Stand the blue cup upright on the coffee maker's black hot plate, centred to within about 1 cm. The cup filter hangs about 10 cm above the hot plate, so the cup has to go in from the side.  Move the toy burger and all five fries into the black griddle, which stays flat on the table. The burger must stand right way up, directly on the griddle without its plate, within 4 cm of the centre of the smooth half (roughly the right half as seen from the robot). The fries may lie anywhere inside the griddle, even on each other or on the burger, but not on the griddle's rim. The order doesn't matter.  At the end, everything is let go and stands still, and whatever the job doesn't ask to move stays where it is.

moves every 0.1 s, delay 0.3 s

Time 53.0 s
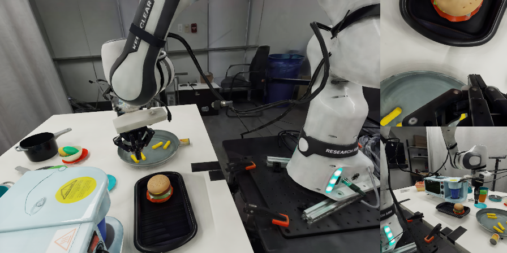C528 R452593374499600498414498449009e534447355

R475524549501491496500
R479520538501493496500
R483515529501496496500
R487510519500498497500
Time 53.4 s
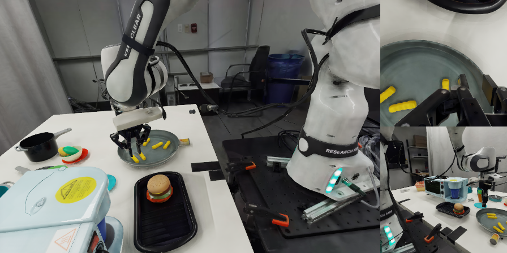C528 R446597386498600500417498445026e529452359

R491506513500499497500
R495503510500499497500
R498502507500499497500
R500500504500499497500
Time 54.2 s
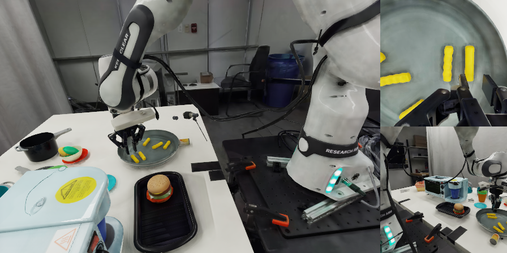C528 R438604398499600500419499441026e521461365

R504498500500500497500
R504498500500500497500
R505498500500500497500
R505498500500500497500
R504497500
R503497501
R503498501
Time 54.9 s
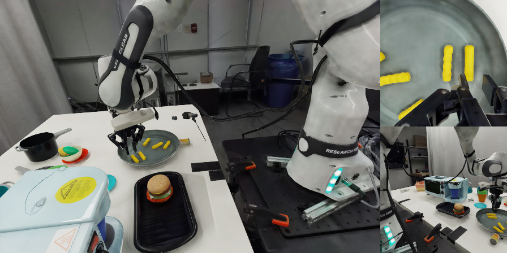C528 R438604398499600500419499441026e521462365

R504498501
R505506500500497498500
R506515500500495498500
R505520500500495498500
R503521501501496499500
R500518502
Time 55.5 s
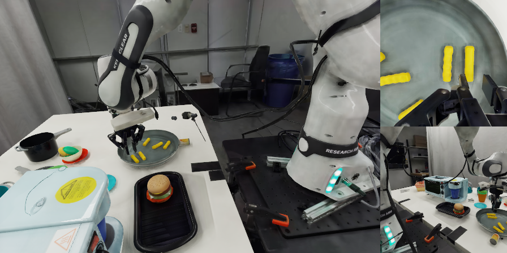C528 R439604397500600500420500440026e521462365

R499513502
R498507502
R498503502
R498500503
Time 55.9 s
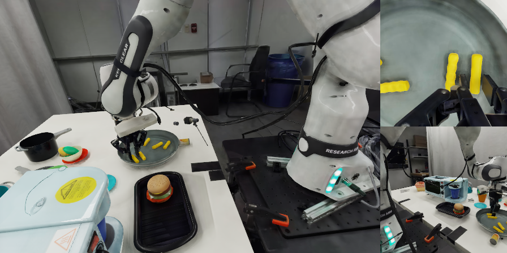C528 R440610397502600499422501438026e519465365

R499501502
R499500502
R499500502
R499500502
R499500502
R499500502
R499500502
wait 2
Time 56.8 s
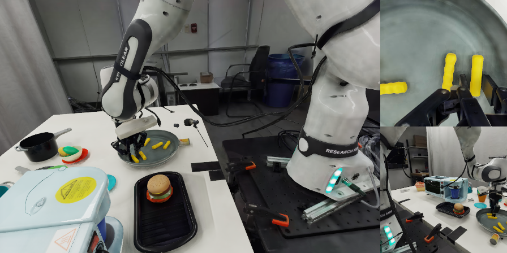C528 R440611397501600500422501437026e518466366

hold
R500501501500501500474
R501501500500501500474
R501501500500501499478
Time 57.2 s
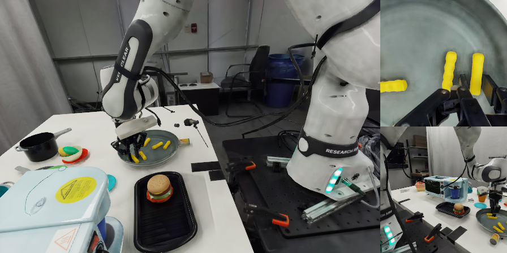C528 R440611397501600500422501437026e518466366

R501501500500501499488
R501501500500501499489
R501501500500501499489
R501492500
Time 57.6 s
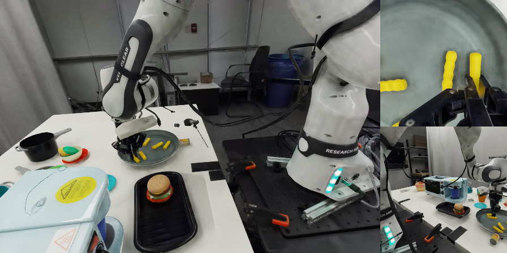C528 R440611398501600500422501437011e518466366

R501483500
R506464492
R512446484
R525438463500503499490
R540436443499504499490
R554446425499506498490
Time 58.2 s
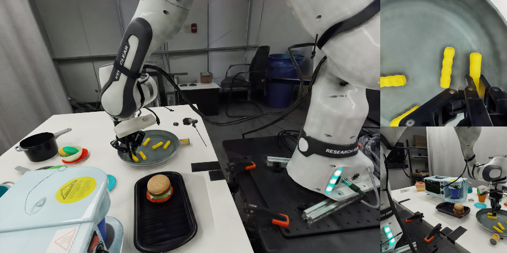C528 R438609398500600501423501437011e519464365

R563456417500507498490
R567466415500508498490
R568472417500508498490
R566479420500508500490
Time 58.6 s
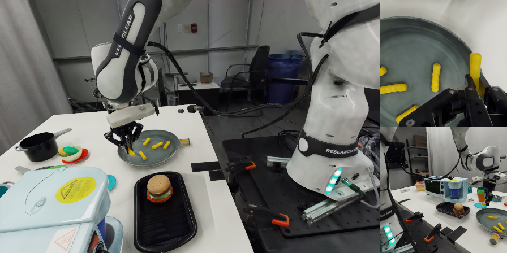C528 R442594384500600500421500439011e528453359

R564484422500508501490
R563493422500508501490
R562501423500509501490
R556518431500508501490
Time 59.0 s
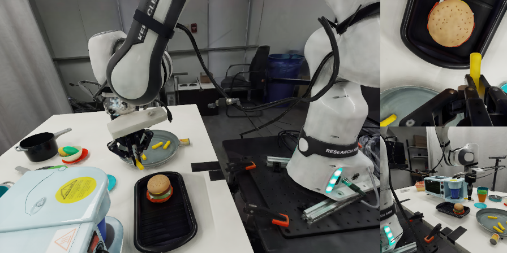C528 R457589358502600500417502444011e540443350

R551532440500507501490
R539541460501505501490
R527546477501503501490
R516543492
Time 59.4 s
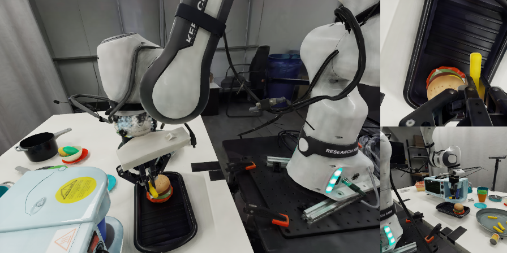C528 R471591335502600500414501450011e546440344

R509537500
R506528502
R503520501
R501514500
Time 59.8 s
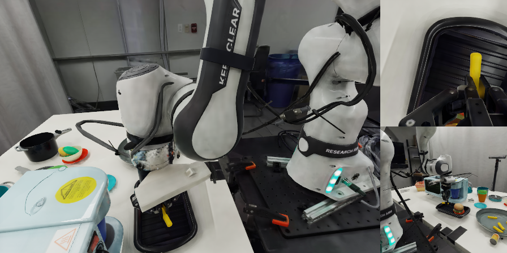C528 R478603326501600500413501451011e540443340

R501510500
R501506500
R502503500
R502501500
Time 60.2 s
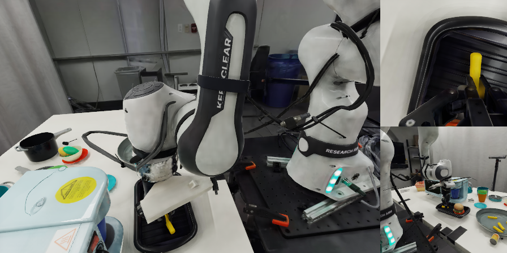C528 R479610326501600500413501451011e535447338

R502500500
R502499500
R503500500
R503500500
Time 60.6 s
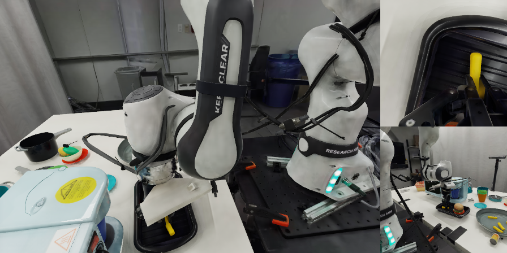C528 R479611326501600500413501451011e534448338

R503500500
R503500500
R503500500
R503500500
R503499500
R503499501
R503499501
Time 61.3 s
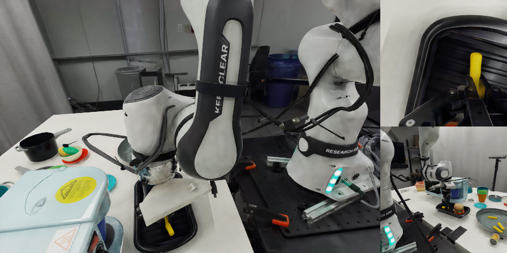C528 R478611326501600500412501452011e534449338

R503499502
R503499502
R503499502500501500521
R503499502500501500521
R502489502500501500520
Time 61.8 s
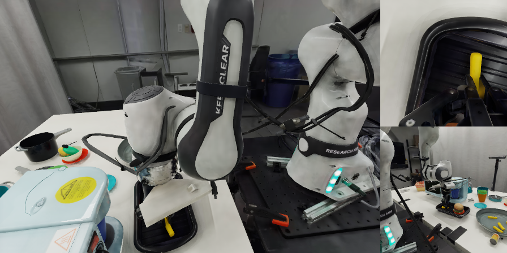C528 R479611326501600500412501452011e534449338

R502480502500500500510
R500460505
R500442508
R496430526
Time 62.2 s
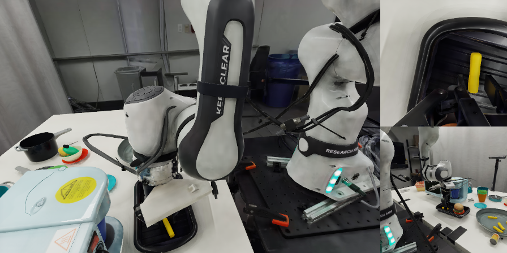C528 R479611326501600500412501453032e535448338

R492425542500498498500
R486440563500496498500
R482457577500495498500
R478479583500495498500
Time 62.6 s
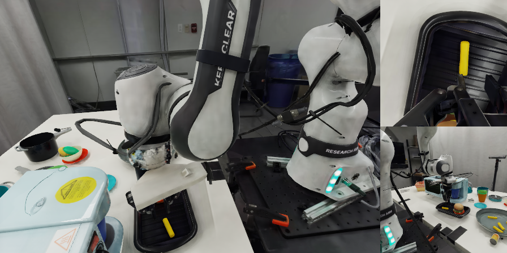C528 R475599328500600500411500454032e542443341

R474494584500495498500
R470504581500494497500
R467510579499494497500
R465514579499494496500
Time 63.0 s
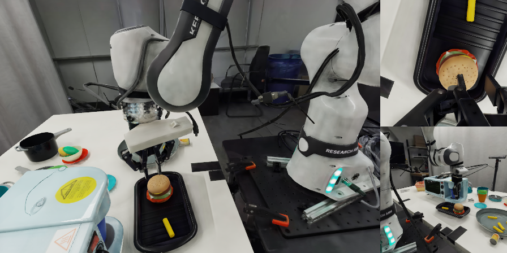C528 R469587349499600501412499452032e550438348

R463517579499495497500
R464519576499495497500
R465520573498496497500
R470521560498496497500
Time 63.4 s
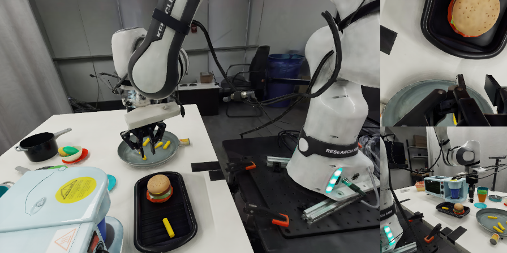C528 R461588373499600501414499449032e543442354

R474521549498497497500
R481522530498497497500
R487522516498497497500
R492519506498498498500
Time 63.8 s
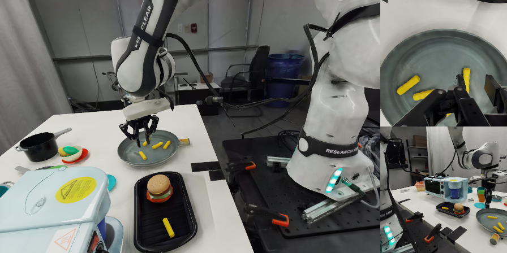C528 R452593394499600502415500447032e533449360

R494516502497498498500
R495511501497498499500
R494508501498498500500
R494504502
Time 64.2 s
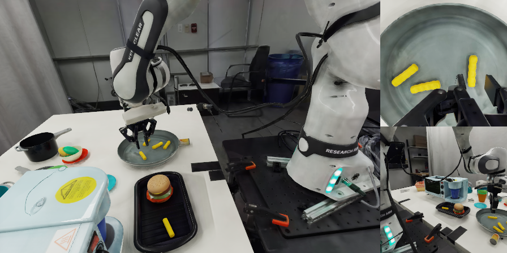C528 R450600400501600502416502447032e527455363

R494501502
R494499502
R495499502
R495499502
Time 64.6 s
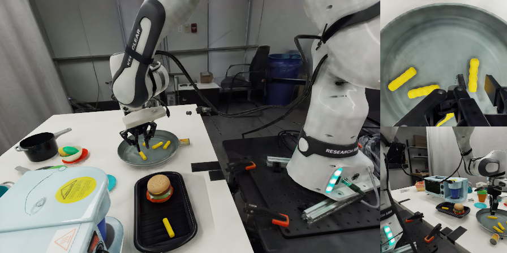C528 R450603400502600502416503446032e525456364

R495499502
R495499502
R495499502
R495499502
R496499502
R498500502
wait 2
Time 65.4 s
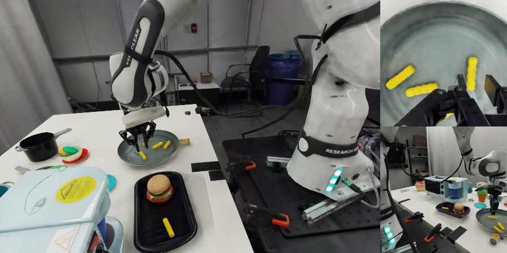C528 R449602400501600501416502446032e525457364

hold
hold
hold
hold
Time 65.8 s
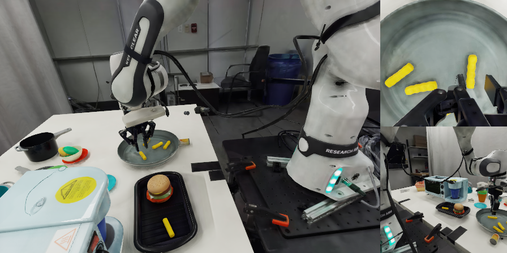C528 R448602400501600501416501445032e525457364

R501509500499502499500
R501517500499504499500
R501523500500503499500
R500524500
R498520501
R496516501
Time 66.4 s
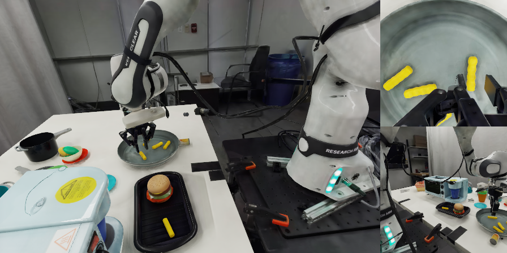C528 R449605400501600500416501446032e524458365

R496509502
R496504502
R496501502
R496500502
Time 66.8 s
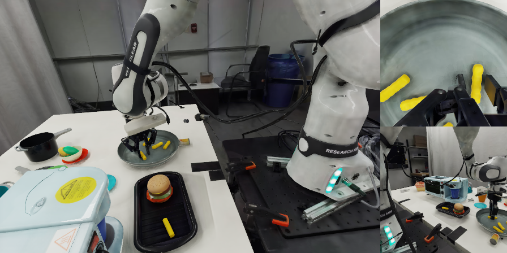C528 R449610400503600499416502446032e521461366

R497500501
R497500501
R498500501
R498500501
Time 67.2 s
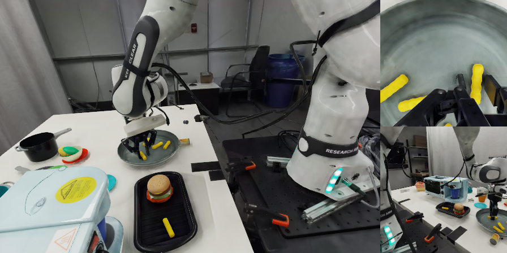C528 R449611400503600500416502447032e521462366

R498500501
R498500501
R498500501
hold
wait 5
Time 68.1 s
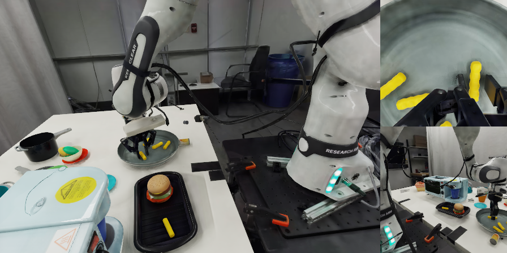C528 R448611400502600500415501447032e521462366

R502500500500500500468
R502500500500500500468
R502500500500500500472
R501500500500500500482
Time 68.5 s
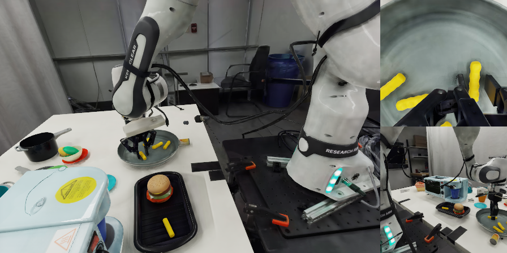C528 R448611400501600500415501448030e521462366

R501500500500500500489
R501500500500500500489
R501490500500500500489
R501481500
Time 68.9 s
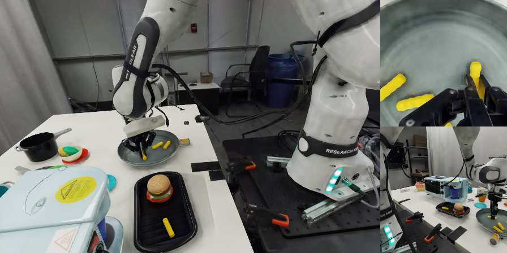C528 R448611400501600500415501448011e521462366

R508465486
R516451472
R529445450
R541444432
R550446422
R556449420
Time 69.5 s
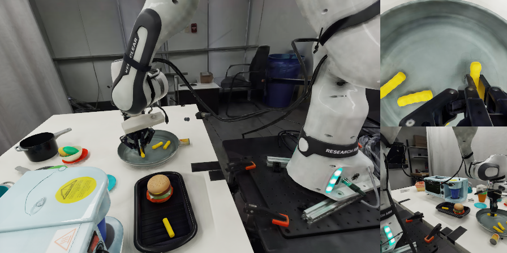C528 R448606397499600500414500448011e524458364

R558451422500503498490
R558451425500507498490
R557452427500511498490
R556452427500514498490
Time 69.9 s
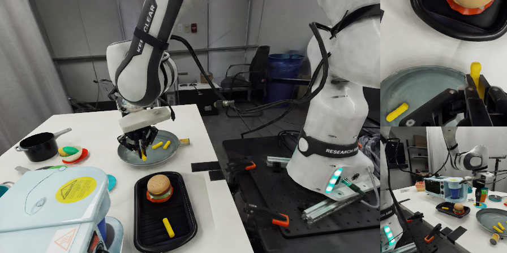C528 R456593374500600500414500448011e537446355

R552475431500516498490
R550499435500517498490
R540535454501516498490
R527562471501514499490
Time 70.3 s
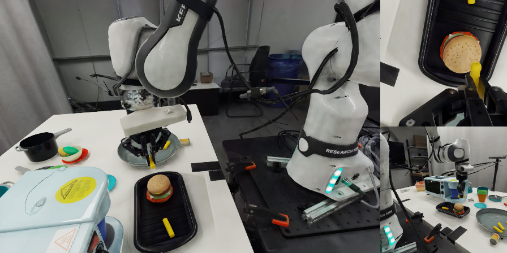C528 R469582351500600499409500458011e552437349

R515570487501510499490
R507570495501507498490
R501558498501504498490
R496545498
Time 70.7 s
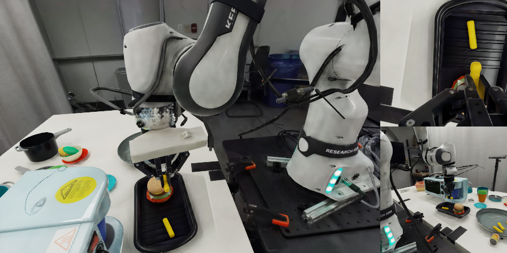C528 R480589336500600499404500473011e555436346

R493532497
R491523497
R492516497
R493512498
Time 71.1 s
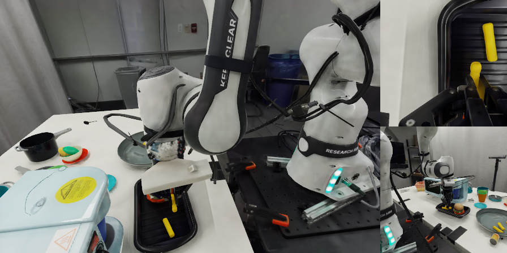C528 R483605336501600500403501477011e540443343

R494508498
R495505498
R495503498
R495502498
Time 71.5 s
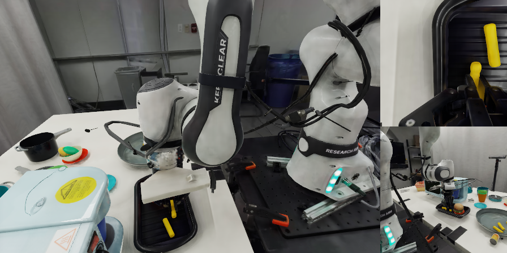C528 R482610336501600500403501477011e536446342

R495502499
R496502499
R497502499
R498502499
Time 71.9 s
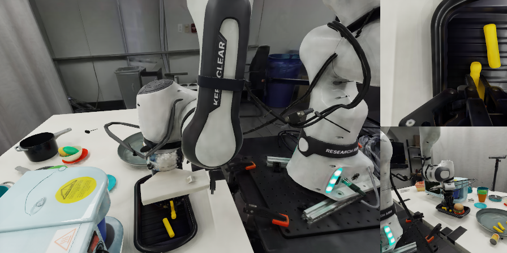C528 R482611336501600500403501477011e535447341

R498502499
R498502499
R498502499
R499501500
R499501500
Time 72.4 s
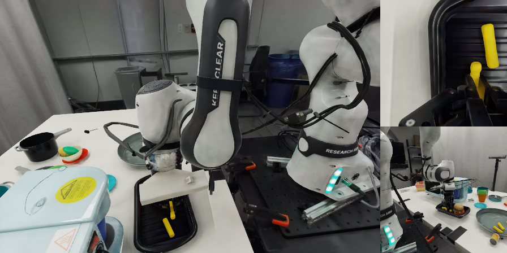C528 R482611336501600500403501478011e535447341

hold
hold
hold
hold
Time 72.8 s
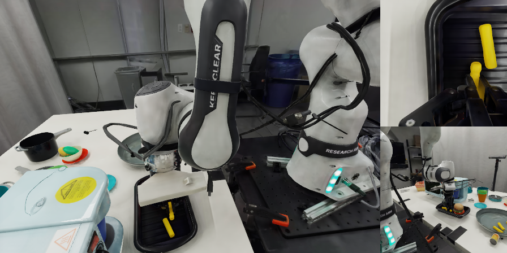C528 R481611335501600500402501478011e534448341

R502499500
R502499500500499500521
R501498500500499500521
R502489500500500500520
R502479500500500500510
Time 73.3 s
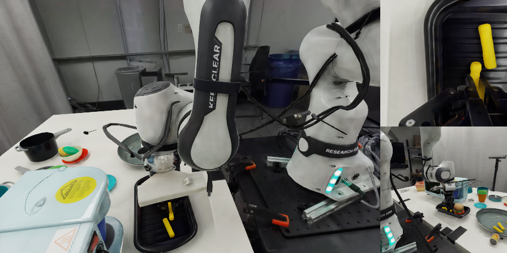C528 R481611335501600500403501478011e534448341

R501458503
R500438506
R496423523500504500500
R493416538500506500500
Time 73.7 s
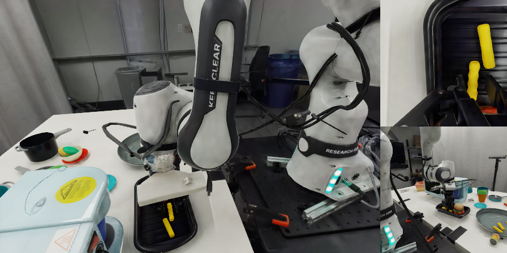C528 R480610335501600500403501478032e536447342

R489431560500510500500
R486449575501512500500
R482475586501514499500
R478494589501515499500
